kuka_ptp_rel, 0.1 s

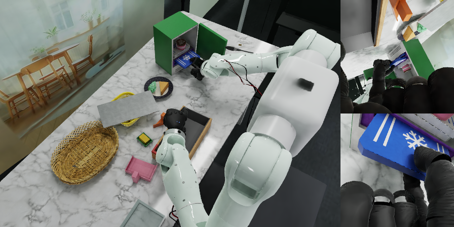R joints -79 -46 54 -92 111 -33 -61, 501 -375 86, 85 -53 5, -4 2 100, 7, tips 12 -132 194, 5 -151 184, -9 -130 105, 7 -131 92, 23 -123 99. L joints 92 -50 -55 -111 90 -22 9, 340 5 123, 14 -41 -90, 60 -69 41, 58, tips -43 109 208, -43 184 193, -21 130 100, -12 126 86, 11 123 92. Camera 24 545 1079, 32 -48 -82, -83 -55 0

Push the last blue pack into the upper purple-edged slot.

R: PTP_REL {A1 0.28, A2 -0.13, A3 0.00, A4 0.36, A5 0.05, A6 0.21, A7 0.06}
R: GRIP(0.0)
L: GRIP(58.9)
